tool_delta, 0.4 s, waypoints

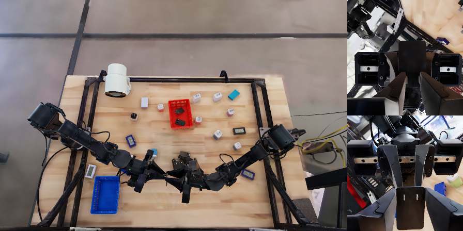R -14 879 129, -99 3 14, 13 59 80, 29. L -37 877 134, 93 21 -29, 11 60 80, 14. Camera 1041, 1 91 41, 100 -1 0

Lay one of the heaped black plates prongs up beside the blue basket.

R500500500501501501515 L499501499499500500492
